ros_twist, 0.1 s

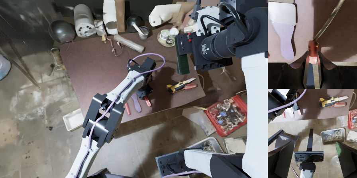R 279 -268 406, 47 0 -88, -3 -100 -1, 87. L 337 -158 37, 6 -11 -99, 22 -97 12, 18. Camera 93 -34 800, 37 -9 -93, -25 -97 0

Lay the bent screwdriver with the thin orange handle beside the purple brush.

right_twist: {linear: {x: 0.000, y: 0.000, z: 0.000}, angular: {x: 0.00, y: 0.00, z: 0.00}}
right_gripper: {position: 0.087}
left_twist: {linear: {x: 0.004, y: -0.003, z: -0.002}, angular: {x: -0.02, y: -0.02, z: 0.00}}
left_gripper: {position: 0.000}
